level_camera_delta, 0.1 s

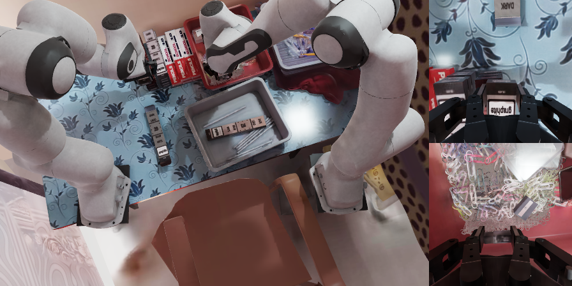R 27 1154 648, 12 99 -12, 97 -9 23, 36. L -267 1128 618, 5 100 0, -96 5 -27, 38. Camera 1201, -1 95 31, 100 1 0

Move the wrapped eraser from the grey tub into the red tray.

R490505521505502502464 L500500500500500500462
